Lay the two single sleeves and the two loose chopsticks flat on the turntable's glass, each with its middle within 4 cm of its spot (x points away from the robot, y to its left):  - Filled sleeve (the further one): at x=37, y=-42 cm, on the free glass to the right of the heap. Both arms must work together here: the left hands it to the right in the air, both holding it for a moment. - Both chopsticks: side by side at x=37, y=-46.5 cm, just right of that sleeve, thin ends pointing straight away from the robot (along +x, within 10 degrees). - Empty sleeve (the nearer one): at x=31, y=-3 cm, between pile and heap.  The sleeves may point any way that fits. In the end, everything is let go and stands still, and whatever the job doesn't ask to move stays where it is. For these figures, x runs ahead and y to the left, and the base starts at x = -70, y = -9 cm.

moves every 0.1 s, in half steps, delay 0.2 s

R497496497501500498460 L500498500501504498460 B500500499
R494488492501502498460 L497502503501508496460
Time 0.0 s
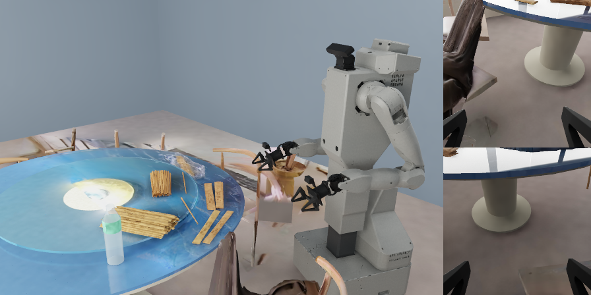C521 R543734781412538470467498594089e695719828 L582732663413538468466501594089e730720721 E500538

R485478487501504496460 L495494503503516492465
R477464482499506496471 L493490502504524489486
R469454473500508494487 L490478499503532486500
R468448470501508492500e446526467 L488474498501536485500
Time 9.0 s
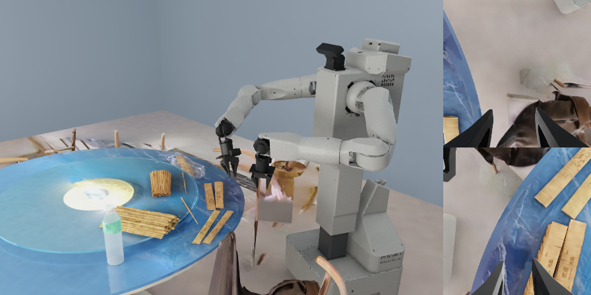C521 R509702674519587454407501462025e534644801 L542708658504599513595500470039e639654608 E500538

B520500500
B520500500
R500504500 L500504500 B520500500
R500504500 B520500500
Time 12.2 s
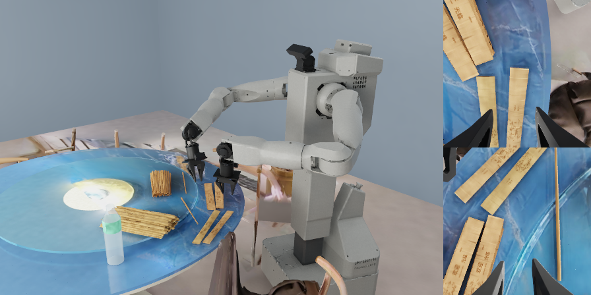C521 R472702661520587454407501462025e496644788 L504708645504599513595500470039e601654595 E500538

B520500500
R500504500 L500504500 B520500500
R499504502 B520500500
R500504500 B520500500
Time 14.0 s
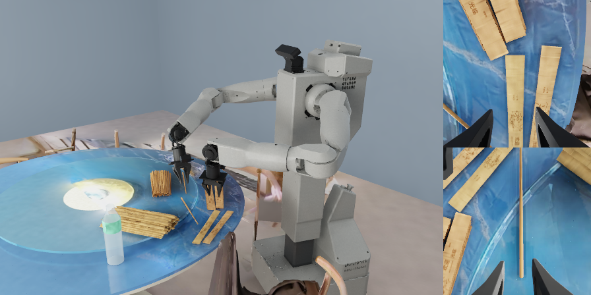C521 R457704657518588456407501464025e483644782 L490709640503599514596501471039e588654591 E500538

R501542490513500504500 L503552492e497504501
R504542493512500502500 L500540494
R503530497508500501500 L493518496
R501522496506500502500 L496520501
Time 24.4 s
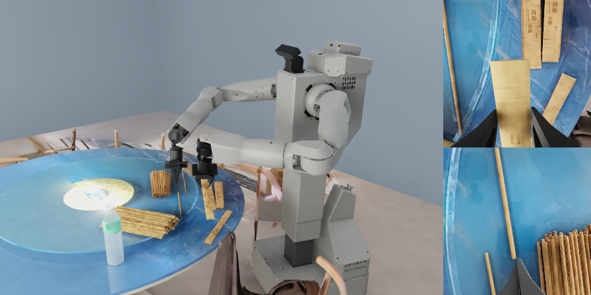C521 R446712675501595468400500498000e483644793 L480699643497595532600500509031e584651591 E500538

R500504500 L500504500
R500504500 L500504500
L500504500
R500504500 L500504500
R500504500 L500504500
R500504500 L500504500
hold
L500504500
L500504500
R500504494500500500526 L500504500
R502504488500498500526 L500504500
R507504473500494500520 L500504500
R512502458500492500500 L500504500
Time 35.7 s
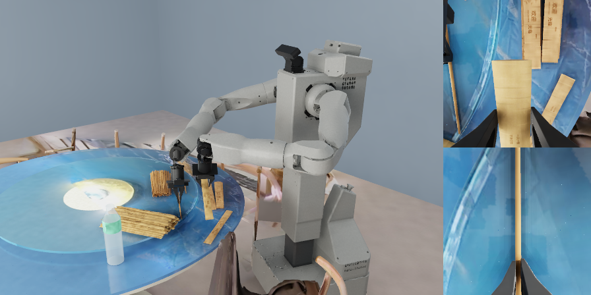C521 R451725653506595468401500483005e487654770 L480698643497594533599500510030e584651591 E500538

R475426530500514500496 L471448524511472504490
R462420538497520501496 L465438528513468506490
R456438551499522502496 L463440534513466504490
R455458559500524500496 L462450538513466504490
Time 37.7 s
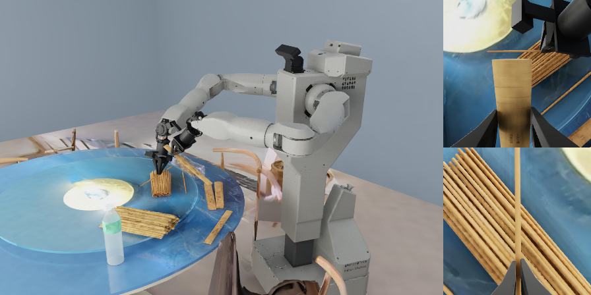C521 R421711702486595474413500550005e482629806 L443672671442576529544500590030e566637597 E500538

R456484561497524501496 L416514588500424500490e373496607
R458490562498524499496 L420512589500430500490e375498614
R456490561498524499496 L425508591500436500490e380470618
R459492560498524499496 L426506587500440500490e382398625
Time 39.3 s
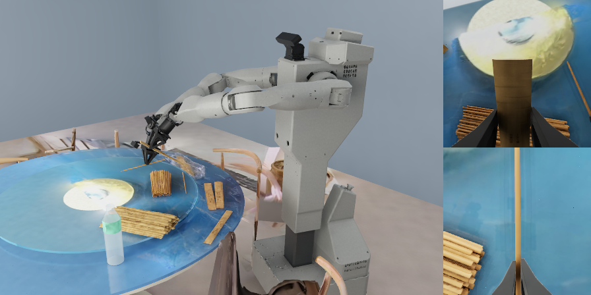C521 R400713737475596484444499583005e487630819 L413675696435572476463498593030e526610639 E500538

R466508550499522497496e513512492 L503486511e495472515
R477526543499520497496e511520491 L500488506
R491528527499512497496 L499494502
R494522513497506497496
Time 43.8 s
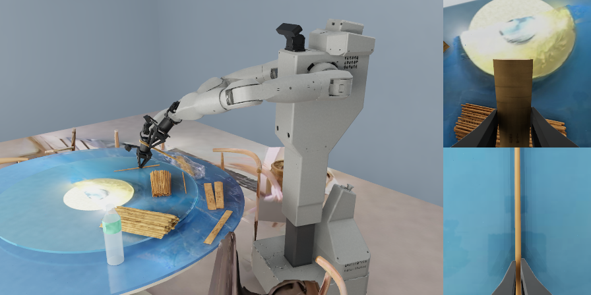C521 R388725754472595490465500594005e490635813 L412674698437573474461499592030e525605643 E500538

R500496500500500500515
R501496498 L499496502
R500496500 L499496502
R500496500 L500496500
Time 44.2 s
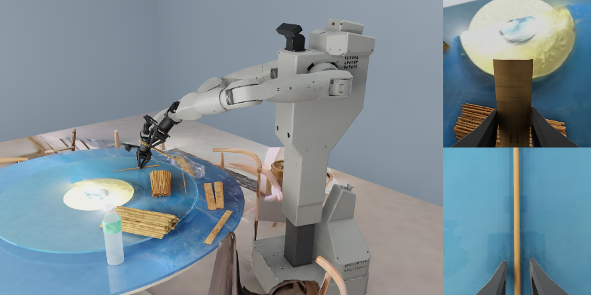C521 R388725754472595490465500594021e490635813 L412674698437573474461499592030e525605643 E500538

R500496500 L499496502
R500486500 L500496500
R500476500 L502496501
R506450496499500504500 L502496501
R506428500497500508500 L500496500
R516410497494500513500 L500496500
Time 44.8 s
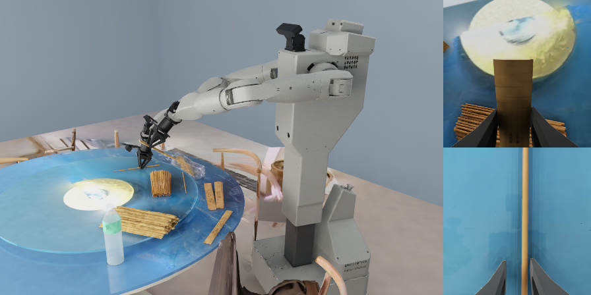C521 R390723752472596490464499593022e490634816 L412674698437573474461499592030e525605643 E500538

R523404495494500519500
R539414490490498522532 L502496501
R548428489490498524532 L500496500
R553440488489498526520 L500494500
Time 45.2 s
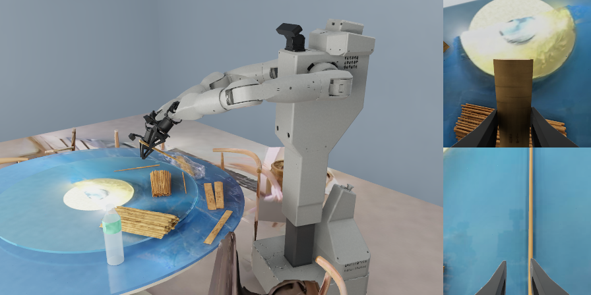C521 R394708750463592486464500593028e492629827 L412674698437573474461499592030e525605643 E500538

R553450488489498526500 L500496500
R556464485490498524500
R559474482492500525500 L500496500
R563484477492500525500e530518537 L500496500
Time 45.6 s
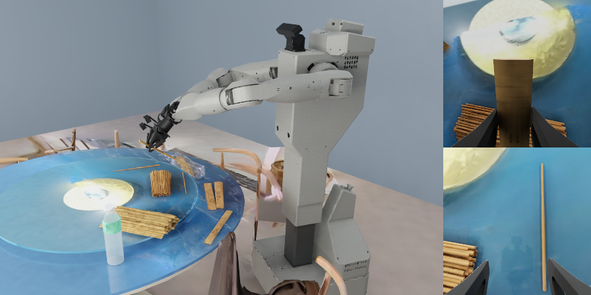C521 R404695745445580477462500593054e498627841 L412674698437573474461499592030e525605643 E500538

R565490471490498524500e530524531 L500496500
R567502470490498524500
R569508470490498522500 L502496501
R568506468490498522500 L502496501
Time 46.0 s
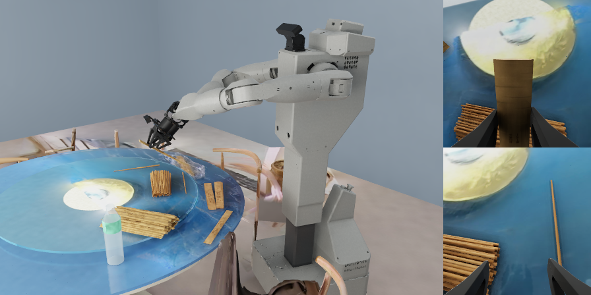C521 R415691739431566472462500593054e503631847 L412674698437573474461499592030e525605643 E500538

R563500464490498524500 L500496500
R560500461490498524500 L499496497
R561502457490498524500 L500496500
R561502451491498520500e511542485 L502496501
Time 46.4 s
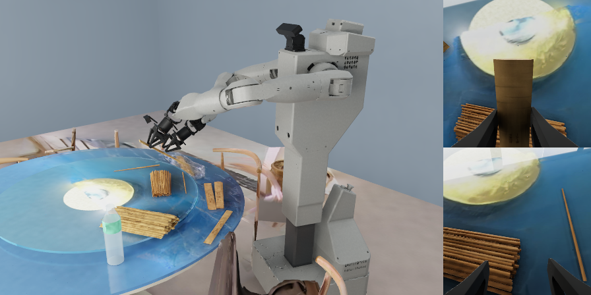C521 R425691733421553467461500592054e506635848 L412674698437573474461499592030e525605643 E500538

R561502444493496515500e511546479 L502496501
R541508465496498505500 L500496500
R533506471497498501500 L498496499
R527496469 L500494500
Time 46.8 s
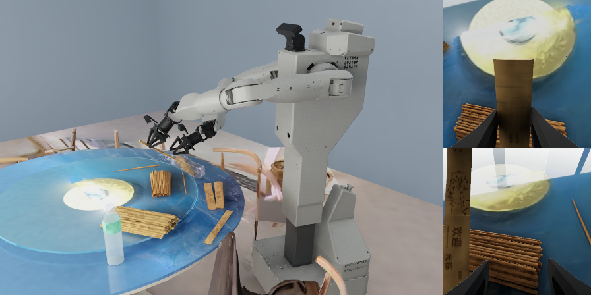C521 R438693723416540463459499591054e507642845 L412674698437573474461499592030e525605643 E500538

R525492468499500504500 L502496501
R522494472e505522485
R518496477e508524488 L500496500
R518506485 L500496500
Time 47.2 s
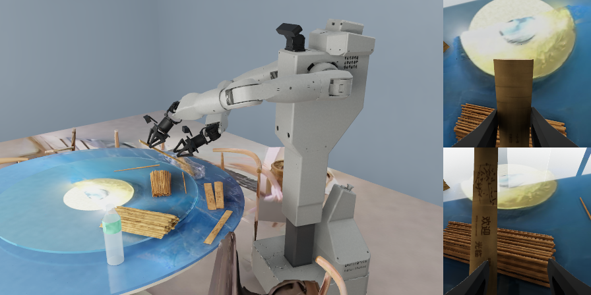C521 R441692719415538463460499592054e507645843 L412674698437573474461499592030e525605643 E500538

R518504485 L500496500
R513496485 L500496500
R514494484 L500496500
R510496491e509518492 L500496500
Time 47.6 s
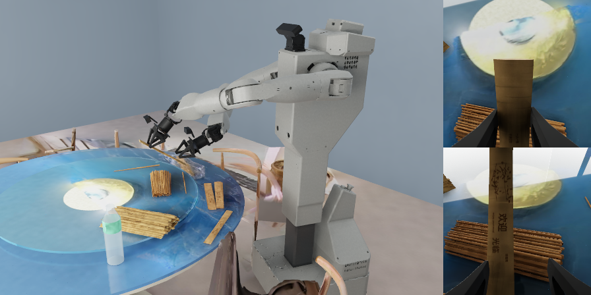C521 R443692716415538463460499592054e508648841 L412674698437573474461499592030e525605643 E500538

R508498490e513522494 L500496500
R514506490 L500496500
R514506490 L500496500
R506498494 L500496500
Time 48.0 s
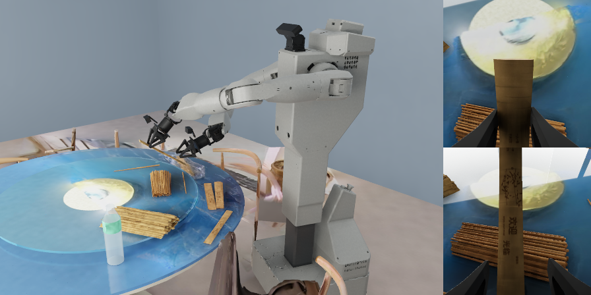C521 R445692714415538463460500592054e509651839 L412674698437573474461499592030e525605643 E500538

R501496498 L502496501
R500496500 L500496500
R500494500 L500496500
R500496500 L500496500
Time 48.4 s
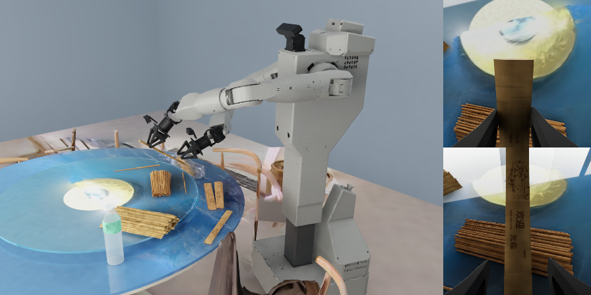C521 R446692713415538463460500592054e509652838 L412674698437573474461499592030e525605643 E500538

L502496501
L500496500
L500496500
L500494500
L502496501
R500496500 L500496500
R500496500 L500494500
R500496500 L500496500
R500496500 L500496500
R500496500 L500496500
R500496500 L500496500
L500496500
R499496502 L502496501
R500496500 L502496501
R500496500 L500496500
R500496500 L498494499
R499496502 L500496500
R500496500 L502496501
R500496500 L502496501
L500496500
R500496500 L500496500
R500496500 L500494500
R494498498 L500496500
R491500497 L500496500
R480502491 L500496500
R475504485e505516485 L500496500
R481502487e509520486 L500496500
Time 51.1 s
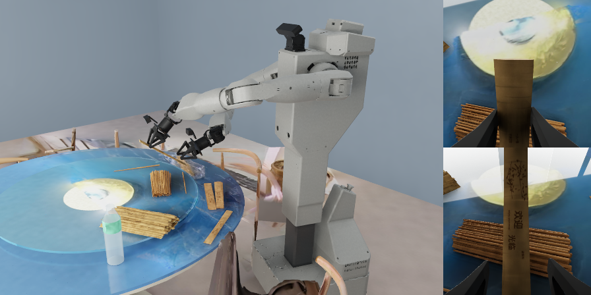C521 R445693713415538464460499592054e509653838 L412674698437573474461499592030e525605643 E500538

R489504490 L500496500
R494514492 L502496501
R488508492 L502496501
R486502491 L500496500
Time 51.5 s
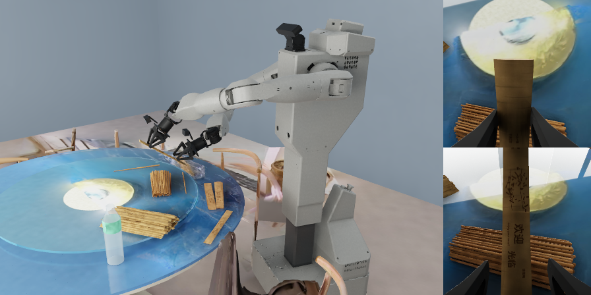C521 R441693711415538464460499592054e509655836 L412674698437573474461499592030e525605643 E500538

R490500492e510516491 L500496500
R490498492e511518491 L500494500
R494504494 L500496500
R500512494
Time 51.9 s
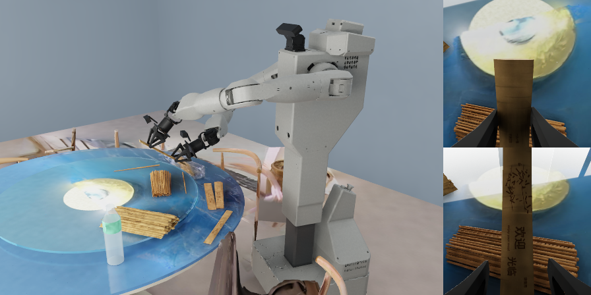C521 R438694710415538464460499592054e510657834 L412674698437573474461499592030e525605643 E500538

R501504496 L500496500
R501498498498500499460 L500496500
R501496498498500499460 L500496500
R501498498500500500460 L500496500
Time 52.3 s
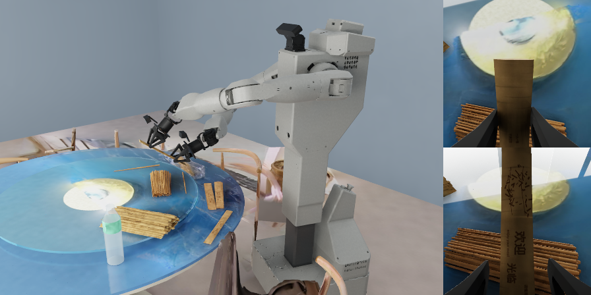C521 R437695709415538464460499592040e510659833 L412674698437573474461499592030e525605643 E500538

R501498498500500500471 L502496501
R501496498500500500471 L502496501
R501496498500500500471 L500496500
L500494500
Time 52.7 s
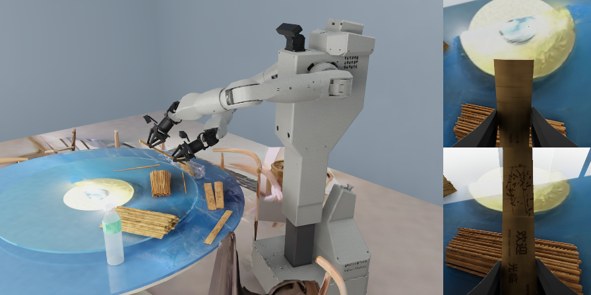C521 R437695709415538463460499592030e510659833 L412674698437573474461499592030e525605643 E500538

L500496500
hold
R500496500 L500496500
R500496500 L500496500
L502496501
L502496501
L500494500
L498496499
L500496500
L502496501
R500496500 L500496500
L501496498
L500496500
L500496500
L500496500
L500494500
L500496500
hold
L500496500
L500496500
L500496500
L502496501
L502496501
R500496500 L500494500
L500496500500500500525
R500496500 L500496500500500500525
R500496500 L500496500500500500522
R500494500
R498494499
R498494499 L500496500
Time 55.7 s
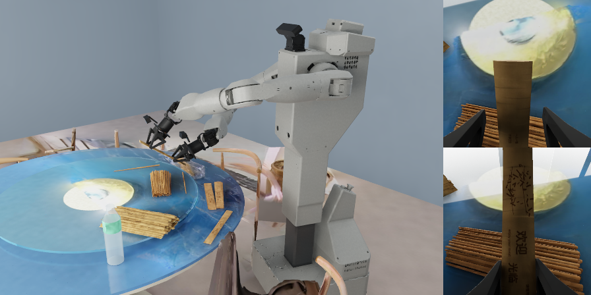C521 R437695709415538463460499592030e510659833 L412674698437573474461499592053e525605643 E500538

R500496500 L500496500
R496500501 L504488501
R492504499 L508480501
R480508508501500496490 L521472494501508496500
R476508515503500492490e507506504 L529460489502514494500e525488449
R466504531504502487490e506508515 L539468465503524492500e544506420
R459510545508504484490e499500521 L544482443503530491500
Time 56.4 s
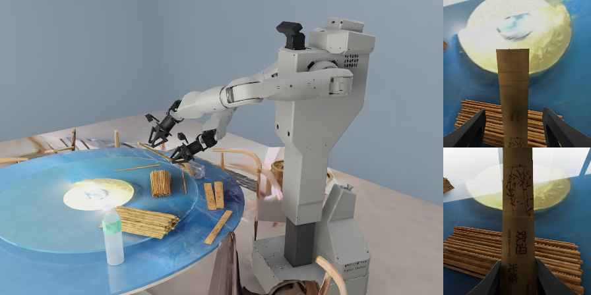C521 R435697710416540463460500592030e511658833 L415672700437575478466499594053e526603640 E500538

R461514552509500480490e492488525 L555510430501534485500
R451500559508502482490e491482528 L554510425501534485500e569530407
R446494562508504482490e487480525 L549496436499536489500e568544417
R449494559510504482490e484480522 L553504442502538488500e570544424
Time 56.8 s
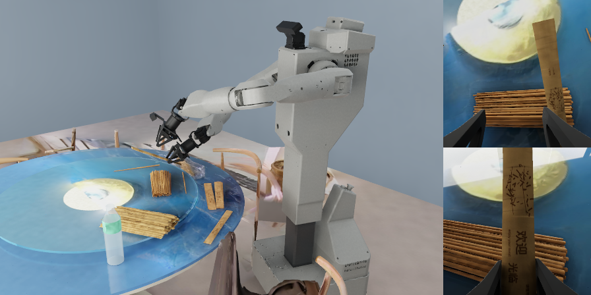C521 R429700717422552466460501592030e512657835 L424670692440580493488500599053e535603625 E500538

R449490557508502484490e485480520 L565534431497536482500
R449488557508502484490e484478518 L559534431497534482500
R449494559508502482490e483480513 L551518437496536486500e554516451
R448498556508502482490e482482509 L545502441495536490500e551514456
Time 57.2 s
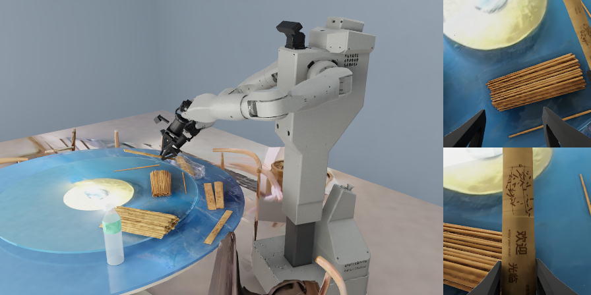C521 R420701728429564470461501592030e511654838 L434672683448585510516499599053e547609612 E500538

R451510551508504484490e482488503 L549514442496536488500
R456520549508504484490e482490498 L559538437492536485500
R463534540506502481490e482496492 L549524441491534489500
R467542535506502481490 L540510442492534491500e530482474
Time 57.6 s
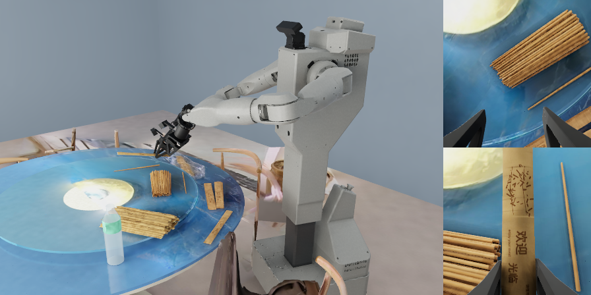C521 R410704741439575476463500593030e509650838 L446678672462590522546498589053e556609603 E500538

R473546525505502485490e480502483 L535504446492536493500e527486477
R478550516504500489490e483504482 L539518446490536492500
R484542509503500492490e485504487 L543530447489534490500
R487530506e487504494 L532518454492528493500e517498487
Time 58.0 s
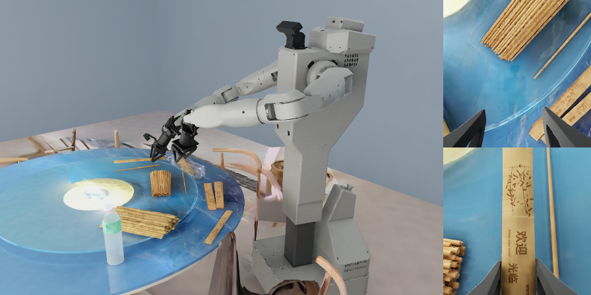C521 R404714747448583479464501593030e507650835 L455681663475593525569499573053e562606599 E500538

R490518505e490502499 L516500465494522498500e518514489
R491508501e489500501 L513506473496516499500
R494504500e489498503 L527526475496514494500
R494502498e489498503 L519518481495512496500e513520492
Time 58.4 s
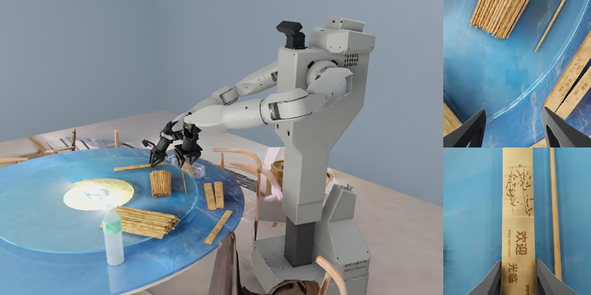C521 R403721749449584480464501593030e507651833 L459683657481595525580500560053e564606598 E500538

R494498498e491498503 L508500484496510499500e513528494
R494498498e491498503 L506502487498506499500
R495494496e490496505 L516518489
R497498497e491498503 L512512489498504499500
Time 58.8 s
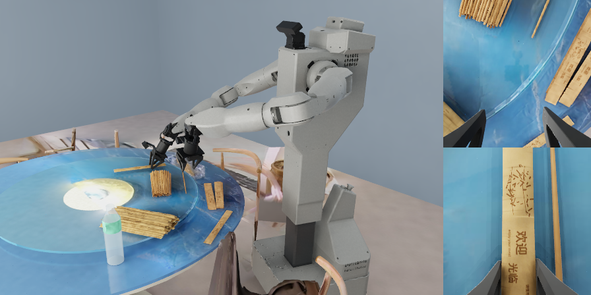C521 R403723749449584480464500593030e506651833 L462686654485596523585500553053e566609597 E500538

R495500496e491500503 L508504490498508499500e512528496
R497500497e491500503 L506500489498506499500e512536496
R498500499e491500503 L506508494
R497498497e491500503 L515520494
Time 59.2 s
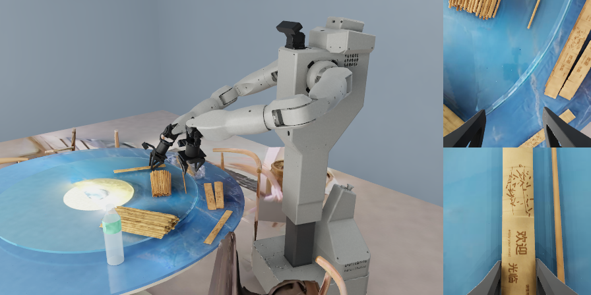C521 R403724749449584480464501593030e506650832 L463686653486596523587501550053e567611596 E500538

Re492500504 L508510494
Re492500504 L501498496e503512497
Re492500506 L497492497e503512497
Re492500506
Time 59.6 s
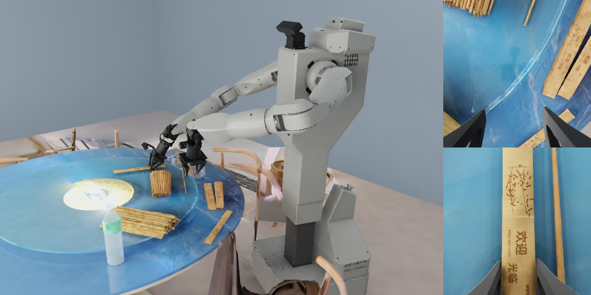C521 R402724749449584480464500593030e506650832 L465689652488597523587500549053e568615596 E500538

Re494502506 L509508499
Re494502506
Re494502506 L497492501
Re494500506 L497490501
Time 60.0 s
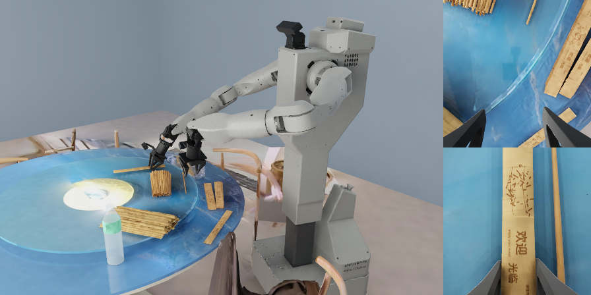C521 R402724749449584480465500593030e505650832 L465690652488597522587499550053e569616596 E500538

Re494502506 L499494502
Re494502506
Re494502506
R500496500501500498514
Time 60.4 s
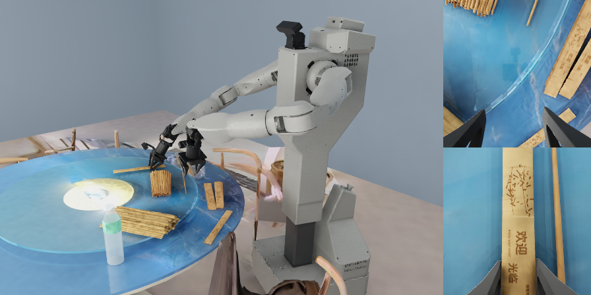C521 R402724749449584480465501594030e505650832 L465689652487597523587500550053e569616596 E500538

R500496500501500498511 L500496500
R500496500500500500510 L500496500
R503498499 L500496500
hold
R499496502 L500496500
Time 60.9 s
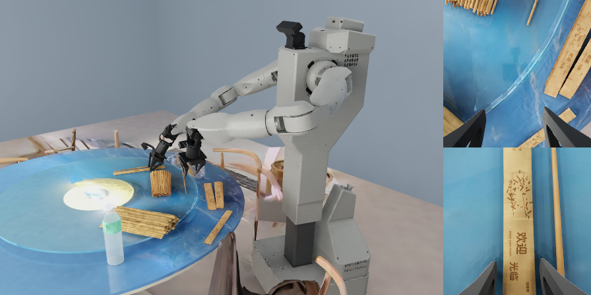C521 R402724748449584480465501594039e505650832 L465689652487597523587500550053e569616596 E500538

R499496502
R499486502 L504496495498504499495
R501476503 L509496491498506499495
R503454499500496500500 L520494477496512499500
R502438501500494500500 L529492463494518498500e528500486
R503426497503486499500 L537490451492522497500e537502483
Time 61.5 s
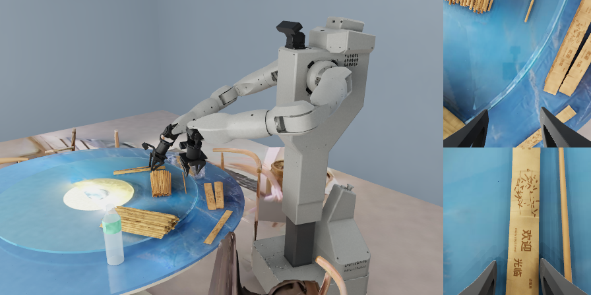C521 R405723747451584479463501593040e505649833 L467690650490597522589499546048e571616595 E500538

R509424491503480499500 L546500450492524497500
R522440478503470499487 L557518449491526495500
R534462473503464497487 L551516449491528497500e544510483
R541482472506462496493e484452511 L539516452492528499500e540522488
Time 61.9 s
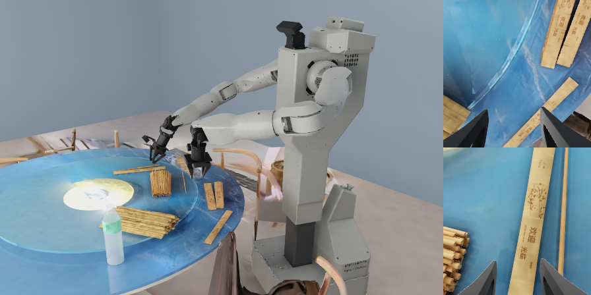C521 R406711745454585474453501588037e504644836 L474690642494598518595500532048e576616593 E500538

R541486472506464496500e479448506 L540534456492528499500
R536478468505462497500 L551560462491526495500
R529466463504462499500 L545558466491526495500
R531472464504464499500 L533550471492528499500e525532500
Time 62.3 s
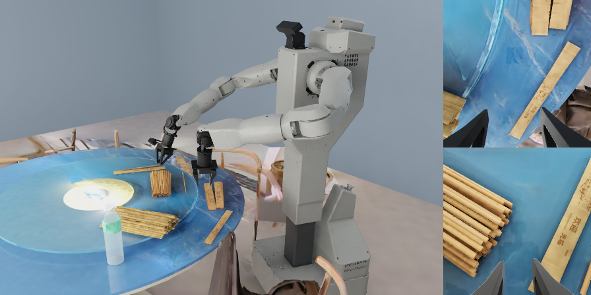C521 R418713738468589467430502572026e502637838 L481695632498599511599501512048e582618590 E500538

R539484465505464497500 L526548473491528501500e527540503
R542490463507462498500e476456484 L532562473492530499500e527540503
R543490460507462498500e475458479 L546582475491528495500
R537476453506460502500 L540576480492526497500
